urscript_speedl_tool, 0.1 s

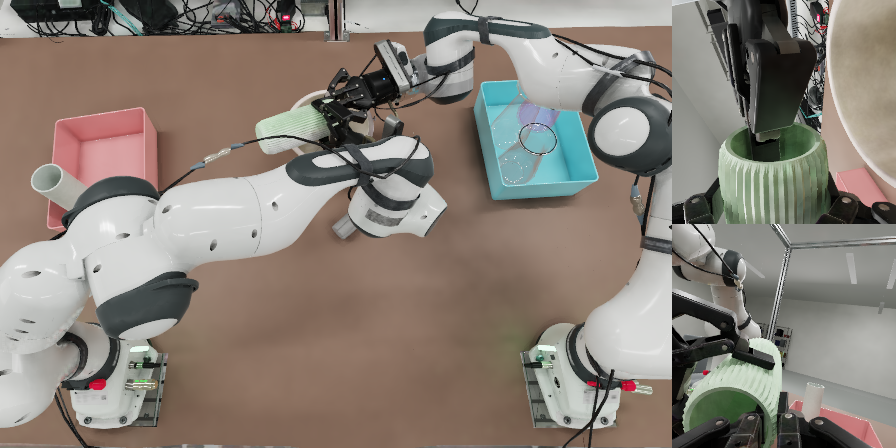R -50 765 566, -88 -16 -44, -40 -20 89, 9. L -64 767 534, -65 15 75, -9 96 -27, 73. Camera 1057, -2 94 35, 100 2 0

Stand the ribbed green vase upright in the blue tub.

speedl(in_tool([0.001, 0.023, -0.005, -0.08, 0.20, 0.01]), a=5) # right
rq_move(255) # right
speedl(in_tool([0.008, -0.014, 0.018, 0.06, -0.01, 0.19]), a=5) # left
rq_move(158) # left
